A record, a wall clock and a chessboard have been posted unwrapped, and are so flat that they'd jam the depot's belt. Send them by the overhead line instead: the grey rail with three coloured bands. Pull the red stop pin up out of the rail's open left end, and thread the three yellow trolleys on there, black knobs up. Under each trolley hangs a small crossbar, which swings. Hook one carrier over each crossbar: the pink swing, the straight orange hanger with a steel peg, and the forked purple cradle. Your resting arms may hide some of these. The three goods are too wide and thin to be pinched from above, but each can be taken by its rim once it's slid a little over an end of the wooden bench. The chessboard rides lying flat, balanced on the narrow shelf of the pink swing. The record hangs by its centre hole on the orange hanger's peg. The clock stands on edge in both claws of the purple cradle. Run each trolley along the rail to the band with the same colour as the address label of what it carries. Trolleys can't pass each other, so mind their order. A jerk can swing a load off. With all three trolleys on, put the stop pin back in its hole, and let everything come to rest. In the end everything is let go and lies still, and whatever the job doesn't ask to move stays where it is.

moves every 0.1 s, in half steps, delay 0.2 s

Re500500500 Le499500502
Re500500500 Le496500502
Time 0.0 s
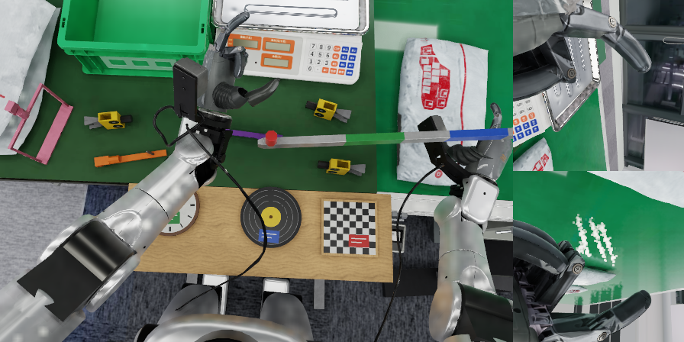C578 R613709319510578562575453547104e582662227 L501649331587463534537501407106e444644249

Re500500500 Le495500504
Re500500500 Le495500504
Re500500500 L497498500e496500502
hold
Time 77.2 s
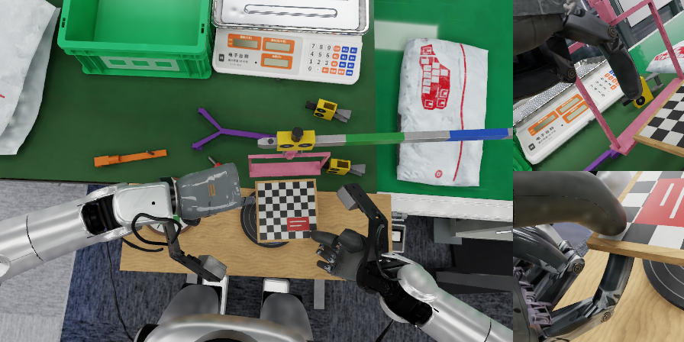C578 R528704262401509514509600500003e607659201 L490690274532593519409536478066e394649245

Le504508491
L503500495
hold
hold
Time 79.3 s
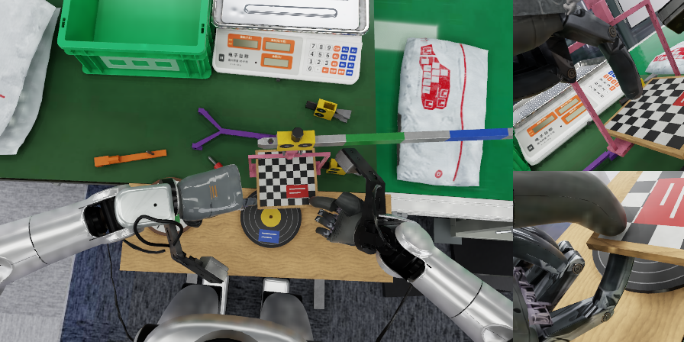C578 R528705279401510514509600496003e602659213 L490690273533593519409536478066e394650244

R496498509
R494502508
R493504510
R494506508
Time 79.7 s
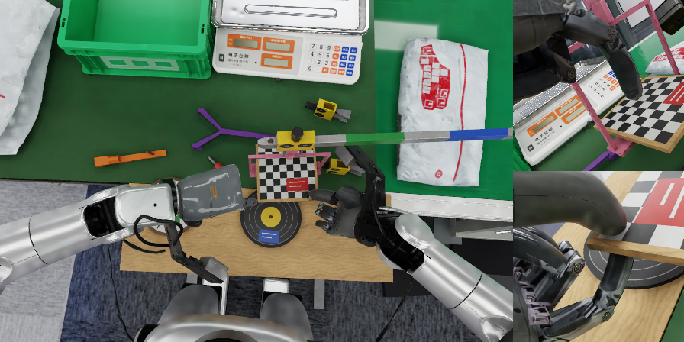C578 R528705282401510514509600497003e601658216 L490690273533593519409536478066e394650244

R495510504
R494506501
R494500501
hold
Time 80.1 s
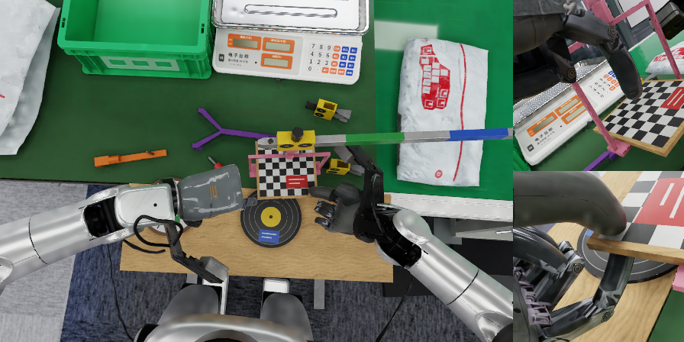C578 R528706284401510514509600497003e600659217 L490690273533593519409536478066e394650244

hold
R497500498
R497500498
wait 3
R498500499500498500524
R498500499500498500524
R500500500500500500516
hold
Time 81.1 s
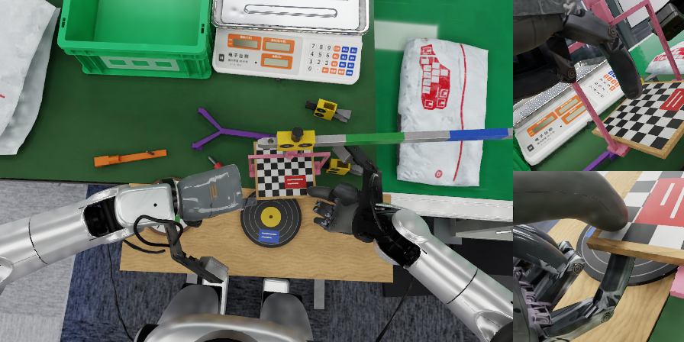C578 R528706284401509513509600497013e600659217 L490690273533593519409536478066e394650244

hold
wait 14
R521498498
R544496497
R563496494
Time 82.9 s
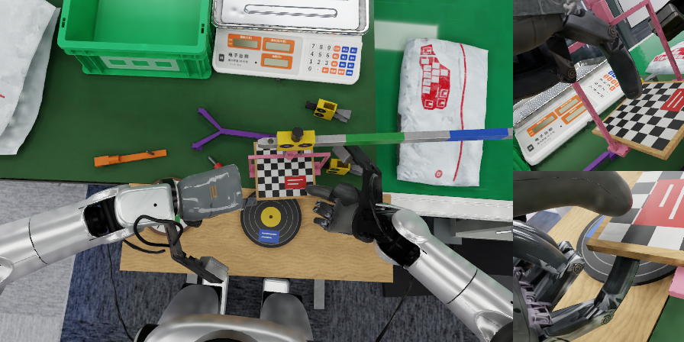C578 R528706284401509513509600497020e601658217 L490690273533593519409536478066e394650244

R570496488
R545492475511494495500
R517486463521488491500
R494484454527482490500
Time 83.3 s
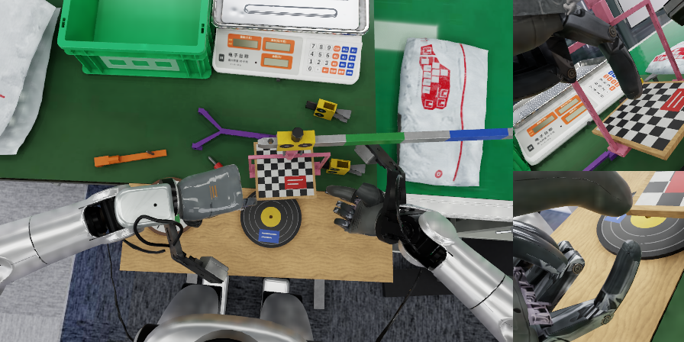C578 R539704283401509512509600499020e607655213 L490690273533593519409536478066e394650244

R489484453529482487500
R487484456529484487500
R486484461528484485500
R488484465529486484500e514488490
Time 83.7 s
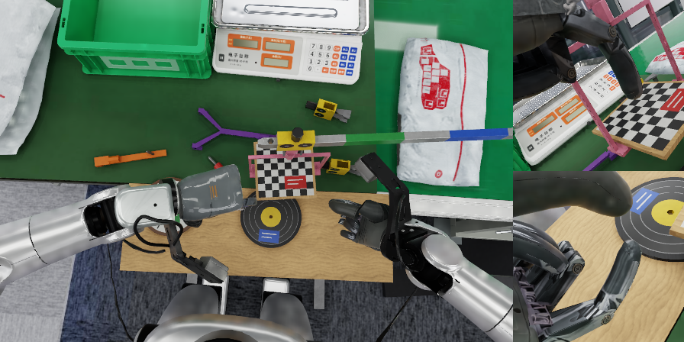C578 R538701275401516504516596521021e612653209 L490690273533593519409536478066e394650244

R489482467532486483500
R490480473530486482500
R490480476529486484500
R491478479529486484500e500506476
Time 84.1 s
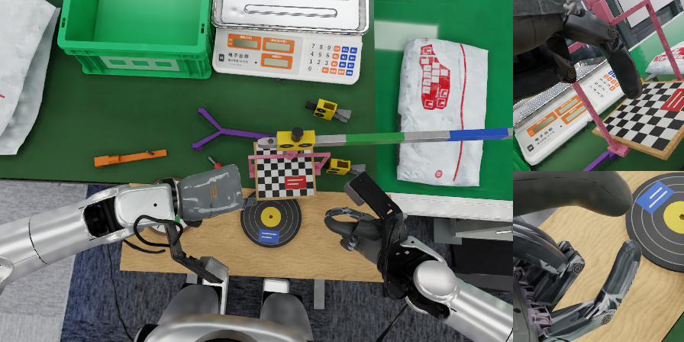C578 R535697268404528499524586544021e615651206 L490690273533593519409536478066e394650244

R491478481530488482500e497512470
R488480479529490484496
R487476483527488483500
R488472489528488481500
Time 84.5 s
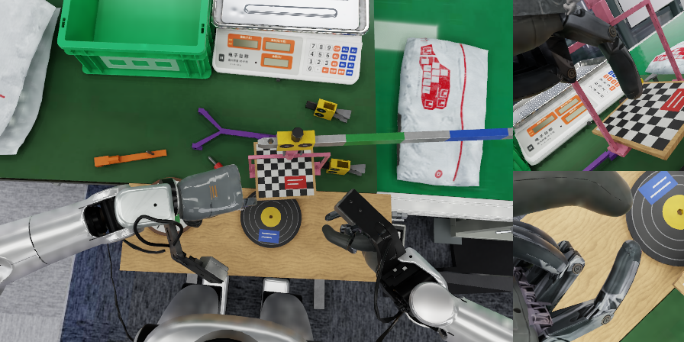C578 R534692265409541498530570565021e615651203 L490690273533593519409536478066e394650244

R491468496531490480500e493512478
R490466500530490482500e490516473
R488468496527490483500
R486460502528488481495
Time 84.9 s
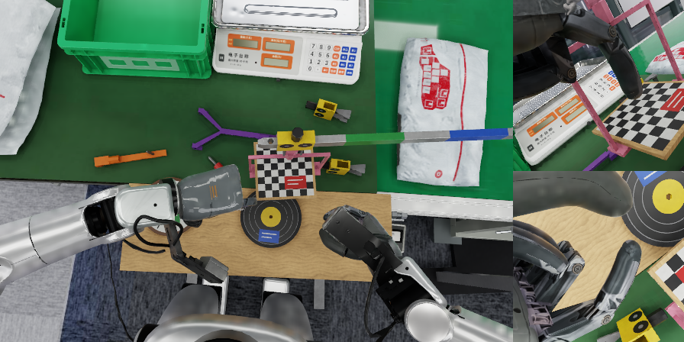C578 R532685264416553502532548582020e615652201 L490690273533593519409536478066e394650244

R485454507528488481495
R485448514530490479495e492510501
R483444517530490479500e469532471
R480440520527490483500
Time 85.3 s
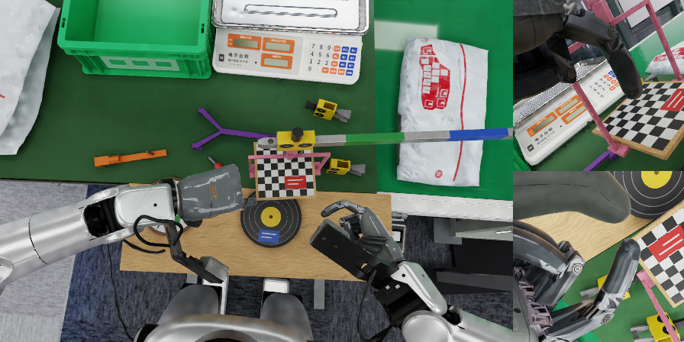C578 R529677266424564508531525592015e613653200 L490690273533593519409536478066e394650244

R480442518526492484500e437550467
R475432524527490483500
R472426532527488483500
R469418540529490484495
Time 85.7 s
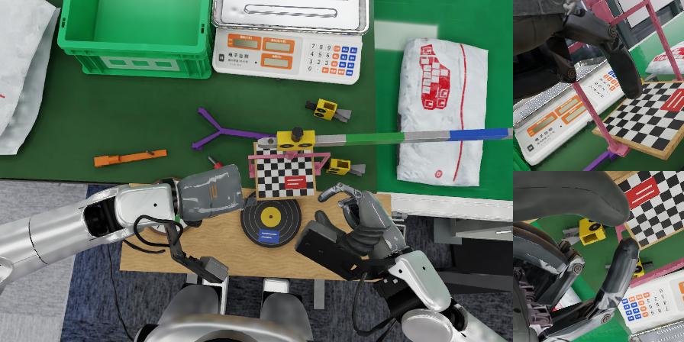C578 R526664271434573518525499597013e603662195 L490690273533593519409536478066e394650244

R467414546531490480495e423528563
R461414551530490479495e419518579
R456416555526488477500
R453434555523490475500
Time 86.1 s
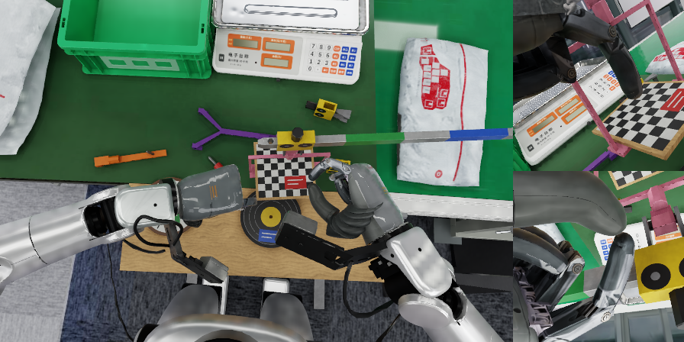C578 R520650278444578527515477596002e590667205 L490690273533593519409536478066e394650244

R458452549520492475500e448482583
R467470533513492482500
R473490527508494486500
R477508525507496483500e469494522
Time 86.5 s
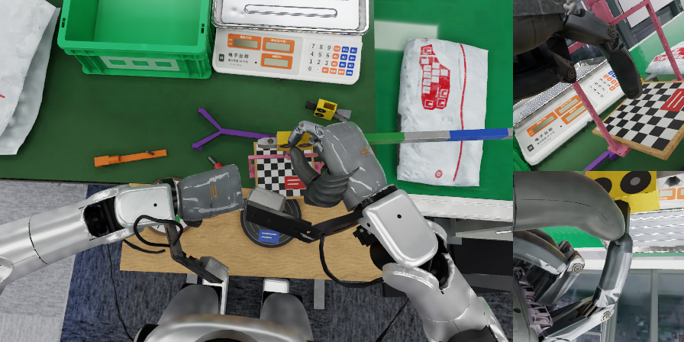C578 R512639288456583536503462592000e580666221 L490690273533593519409536478067e394650244

R479512522504496483500e463500513
R486506510499498494500
R497508505
R499514504
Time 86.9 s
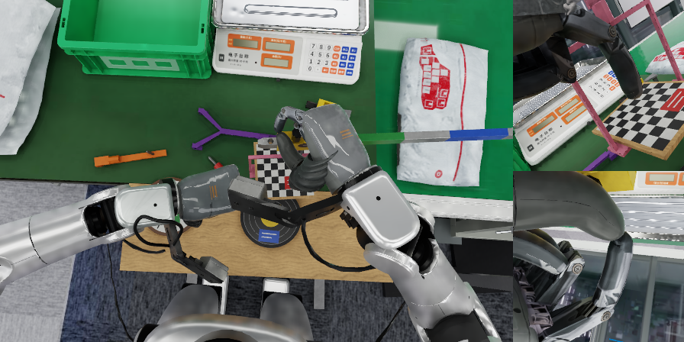C578 R508639293464585538496458591000e574665226 L490690273533593519409536478067e394650244

R500520503e481514479
R500520503e475516477
R497518500
R499518502
